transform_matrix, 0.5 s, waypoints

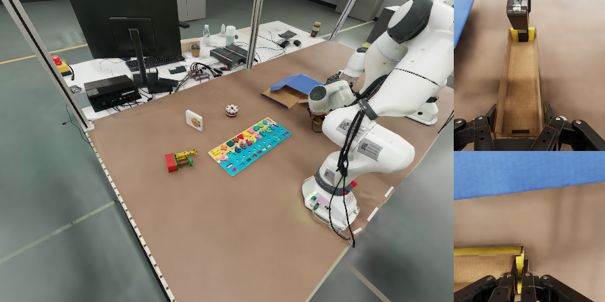R 308 -90 18, -1 0 -100, 6 -100 0, 10. L 295 77 12, 4 -66 -75, -100 -6 0, 68. Camera -58 1153 752, 48 -46 -75, -63 -77 8
right matrix: 0.998 0.057 -0.008 0.308 0.057 -0.998 -0.003 -0.090 -0.008 0.003 -1.000 0.018; gripper: 0.010
left matrix: 0.043 -0.998 0.038 0.295 -0.745 -0.057 -0.665 0.077 0.666 0.001 -0.746 0.012; gripper: 0.068

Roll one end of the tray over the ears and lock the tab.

right gripper: 0.003
left matrix: 0.050 -0.999 0.021 0.293 -0.858 -0.054 -0.511 0.107 0.511 0.008 -0.859 0.058
